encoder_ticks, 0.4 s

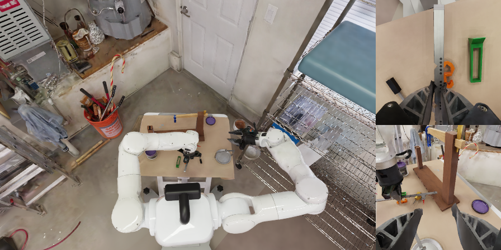R joints 72 -16 -94 -96 77 -5 51, 431 -271 237, 38 76 -53, 89 -45 -1, 39. L joints -5 -83 29 -86 8 -28 -60, 378 -42 54, 2 0 -100, 31 95 1, 11. Camera -99 3 1283, 50 -3 -86, -3 -100 2
2864,1865,983,957,2923,1986,2629,39,1988,1106,2377,1064,2143,1728,1370,11

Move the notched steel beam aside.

2864,1865,983,957,2923,1986,2629,40,2013,1069,2370,1092,2281,1594,1449,0
